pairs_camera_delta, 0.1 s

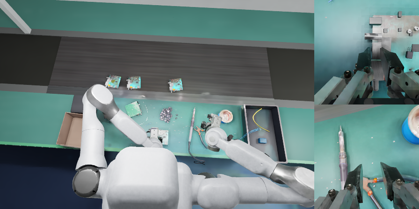R 300 110 1175, 9 -14 99, 98 20 -6, 28. L -14 209 1231, 1 -2 100, 100 5 -1, 15. Camera 1263, 0 -32 -95

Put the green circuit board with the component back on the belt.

R: position x=+0 y=+0 z=+0 grip=+1 | L: position x=+1 y=-3 z=-8 rotation rx=+0.0 ry=+0.2 rz=-0.1 grip=-15
